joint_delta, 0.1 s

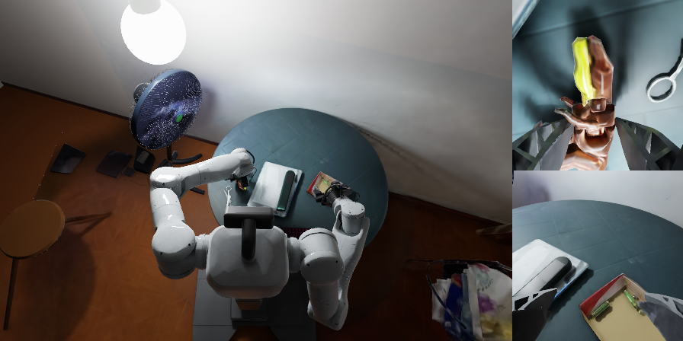R joints -118 -78 125 -134 -2 48 48, 359 -312 176, 79 20 -58, 26 -96 3, 79. L joints 21 -67 6 -80 34 1 -73, 468 69 25, 22 10 -97, -44 90 -1, 37. Camera -191 -12 1305, 48 0 -88, 3 -100 2

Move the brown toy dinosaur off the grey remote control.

L491497522505492507513463
